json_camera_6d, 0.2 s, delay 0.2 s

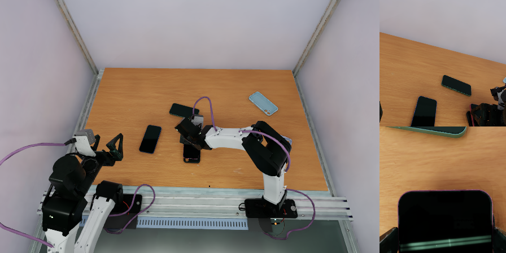R 12 39 1017, -10 -9 99, 99 11 11, 71. L -263 36 710, 23 -72 66, 92 -6 -38, 92. Camera 928, 0 -53 -85
{"right": {"position": [0.012, 0.039, 1.017], "rotation": [0.120, -0.990, -0.073, 0.987, 0.111, 0.114], "gripper": 0.071}, "left": {"position": [-0.263, 0.036, 0.710], "rotation": [-0.308, -0.692, -0.653, 0.924, -0.055, -0.378], "gripper": 0.092}}

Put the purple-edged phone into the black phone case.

{"right": {"position": [0.022, 0.067, 1.016], "rotation": [0.101, -0.994, 0.050, 0.993, 0.104, 0.059], "gripper": 0.060}, "left": {"position": [-0.263, 0.036, 0.710], "rotation": [-0.308, -0.692, -0.653, 0.924, -0.055, -0.378], "gripper": 0.092}}
